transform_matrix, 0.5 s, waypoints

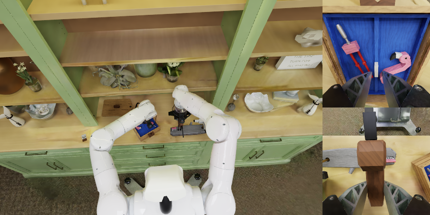R 530 -134 163, 8 -3 -100, 2 100 -3, 26. L 577 115 81, 29 16 -94, -48 88 0, 18. Camera -85 4 1265, 54 -2 -84, -7 -100 -2
right matrix: -0.997 0.016 0.080 0.530 0.014 1.000 -0.028 -0.134 -0.080 -0.027 -0.996 0.163; gripper: 0.026
left matrix: -0.828 -0.479 0.293 0.577 -0.450 0.878 0.163 0.115 -0.335 0.003 -0.942 0.081; gripper: 0.018

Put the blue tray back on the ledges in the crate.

right matrix: -0.996 0.016 0.083 0.531 0.014 0.999 -0.028 -0.134 -0.083 -0.027 -0.996 0.163; gripper: 0.000
left matrix: -0.827 -0.481 0.293 0.572 -0.453 0.877 0.161 0.111 -0.334 0.000 -0.942 0.101; gripper: 0.019
